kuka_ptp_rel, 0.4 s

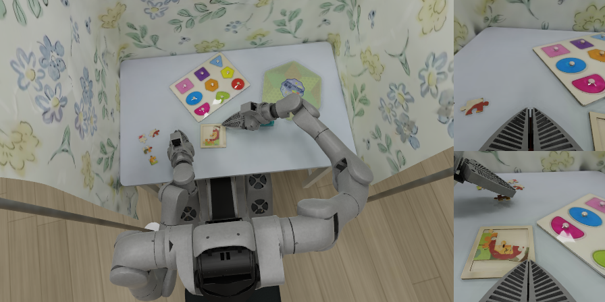R joints -58 -50 -43 -90 23 -13 58, 494 -43 20, 10 78 -61, 99 -12 0, 0. L joints 111 3 18 -140 -21 56 43, 468 160 39, 78 13 -62, 16 -99 -1, 3. Camera -11 -11 1272, 29 -2 -96, -10 -99 -1

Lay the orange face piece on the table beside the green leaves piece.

L: PTP_REL {A1 1.95, A2 -2.85, A3 -7.10, A4 0.08, A5 -0.81, A6 -2.64, A7 1.18}
L: GRIP(0.0)
